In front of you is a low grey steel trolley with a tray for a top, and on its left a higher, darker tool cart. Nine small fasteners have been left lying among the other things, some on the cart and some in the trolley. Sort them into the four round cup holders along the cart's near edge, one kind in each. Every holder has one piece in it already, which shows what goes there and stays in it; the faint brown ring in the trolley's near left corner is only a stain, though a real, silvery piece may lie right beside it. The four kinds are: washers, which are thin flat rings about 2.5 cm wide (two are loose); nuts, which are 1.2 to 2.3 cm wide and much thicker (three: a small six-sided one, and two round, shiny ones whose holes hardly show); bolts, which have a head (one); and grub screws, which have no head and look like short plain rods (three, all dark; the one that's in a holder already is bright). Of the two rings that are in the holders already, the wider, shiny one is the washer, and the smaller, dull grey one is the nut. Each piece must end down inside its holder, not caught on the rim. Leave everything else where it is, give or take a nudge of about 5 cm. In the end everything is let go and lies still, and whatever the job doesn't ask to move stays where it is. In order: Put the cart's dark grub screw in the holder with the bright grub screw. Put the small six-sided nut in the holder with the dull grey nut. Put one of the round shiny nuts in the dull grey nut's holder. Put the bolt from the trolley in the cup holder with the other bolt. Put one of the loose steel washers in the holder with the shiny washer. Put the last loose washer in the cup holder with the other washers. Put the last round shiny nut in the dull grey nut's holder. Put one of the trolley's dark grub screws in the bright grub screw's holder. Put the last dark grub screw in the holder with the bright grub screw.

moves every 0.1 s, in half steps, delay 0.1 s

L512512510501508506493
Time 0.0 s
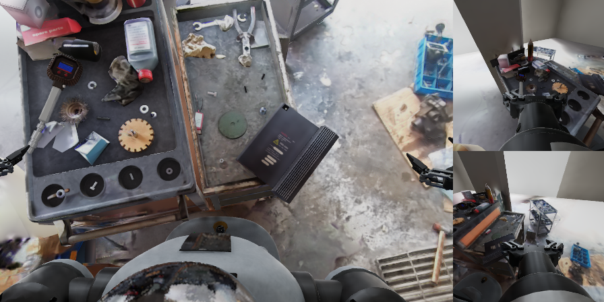C576 R615674301473558577594498535102e608638158 L384675304533557575592499461102e385641163

L525522521504518512493
L539534528506534520482e457460534
L544540531508546529485e445454548
L541546532504552534477
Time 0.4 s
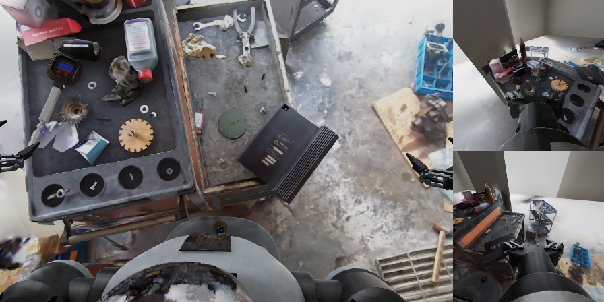C576 R615674301473558577594498535102e608638158 L390679309539559571583512445089e379637168

L541544532501554534484
L540544533495552537476
L543546533491548539483
L547546538480542542473
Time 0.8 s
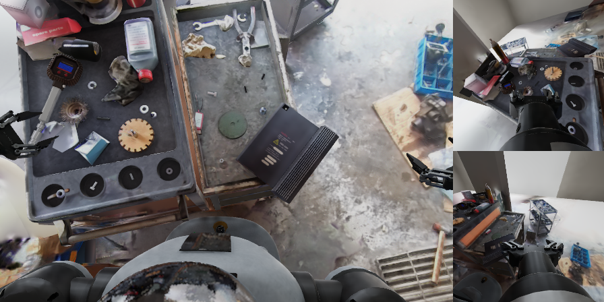C576 R615674301473558577594498535102e608638158 L398688316546571554551529419063e366630186

L550550537472538544481
L552550541463526543472
L549556539454512544480
L548556541456500538487
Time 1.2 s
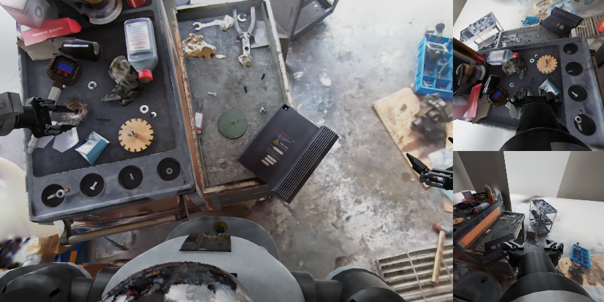C576 R615674301473558577594498535102e608638158 L409701324525595521522516404028e357622223

L544556538458492532500
L524554525472492520500
L500546519486492517500e545372599
L479530510495492516500e531410551
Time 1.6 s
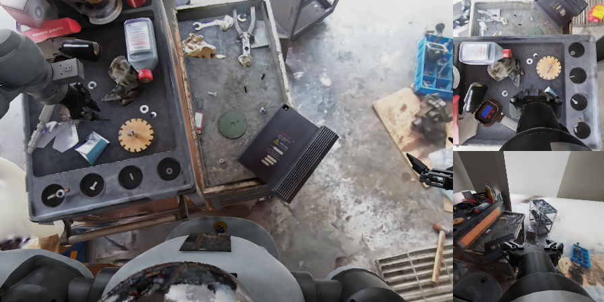C576 R615674301473558577594498535102e608638158 L418709328515599503521500402025e361614253

L472512503498494511500e515460517
L489502502
hold
hold
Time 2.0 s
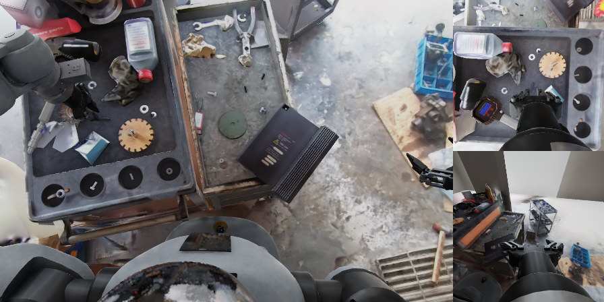C576 R615674301473558577594498535102e608638158 L416712329509600502524499403025e364604258

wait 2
L499512502501512498500
L502524501501522496500
L501526498499520497500
L499524497500510500500
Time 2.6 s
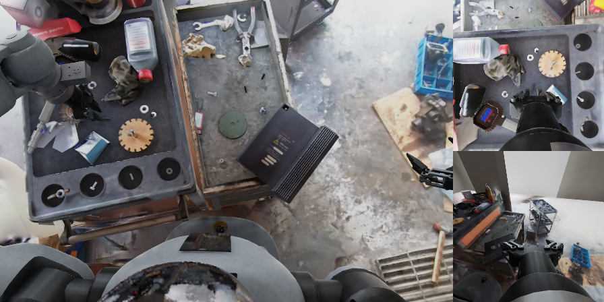C576 R615674301473558577594498535102e608638158 L416714330511599502515500401025e364604259

L500522500e509488515
L501522498e511486517
L497514501
L498512499
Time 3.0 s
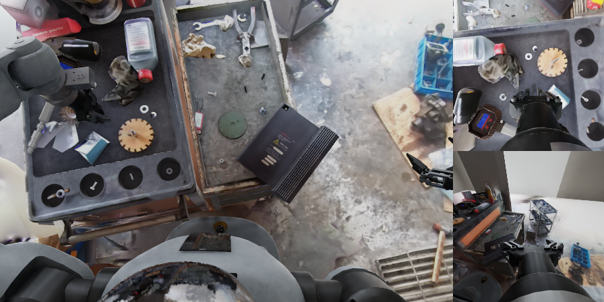C576 R615674301473558577594498535102e608638158 L416719330511599501512500401025e366602262

L501508498498500499475
L501504498498500499475
L498504499500500500484
L500502500500500500494e509482508
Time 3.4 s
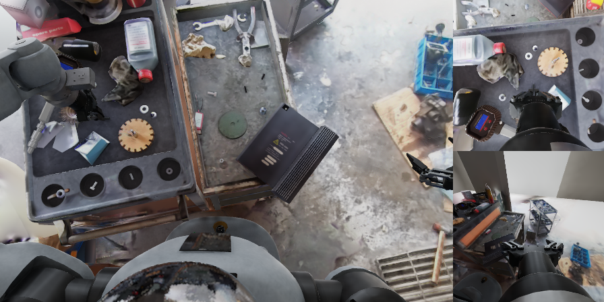C576 R615674301473558577594498535102e608638158 L416720330512599501512499401007e366602262

L500494500500500500494e510476507
L497486498499502502494
L500476500
L503470499
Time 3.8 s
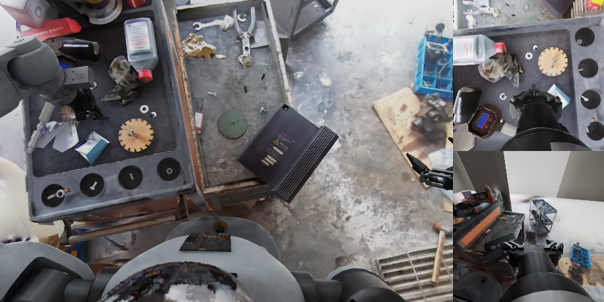C576 R615674301473558577594498535102e608638158 L416717330511599501512499401007e367599262

L501468498
L501470498
L501478498e507474497
L501490498e507478500
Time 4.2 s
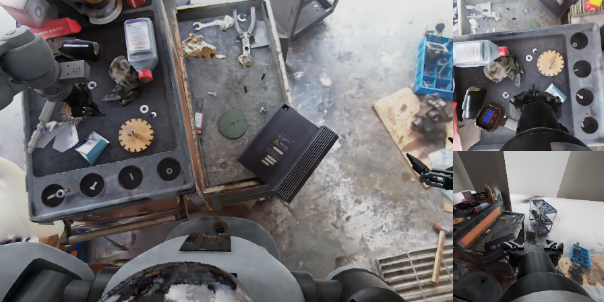C576 R615674301473558577594498535102e608638158 L416712330511599501512499401007e367597261

hold
hold
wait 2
L509482482500504500494
L517464466501510498494
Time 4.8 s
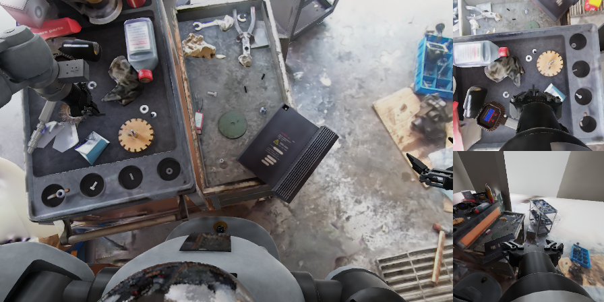C576 R615674301473558577594498535102e608638158 L416710329511599501511499401007e367594259

L542464425501528496494
L559476391499542494494e480498442
L574490364497554493494e480504446
L571498362497560493494
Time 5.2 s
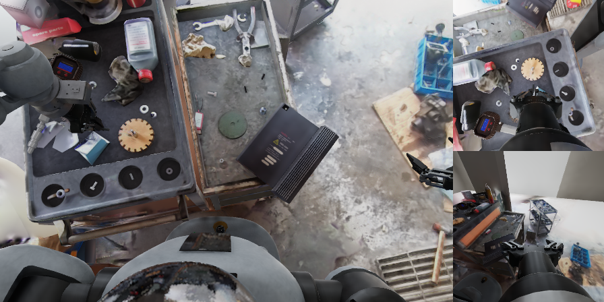C576 R615674301473558577594498535102e608638158 L424705314513599499490500401007e364594251

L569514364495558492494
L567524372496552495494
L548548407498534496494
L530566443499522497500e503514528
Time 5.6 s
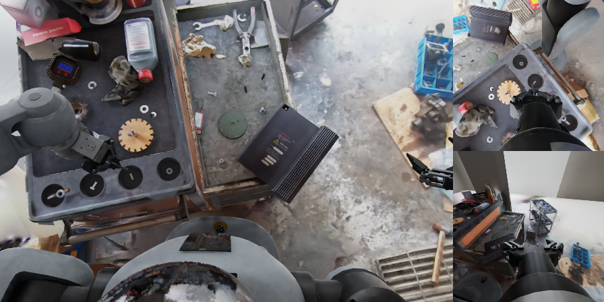C576 R615674301473558577594498535102e608638158 L436708290515599492454500411002e361597245

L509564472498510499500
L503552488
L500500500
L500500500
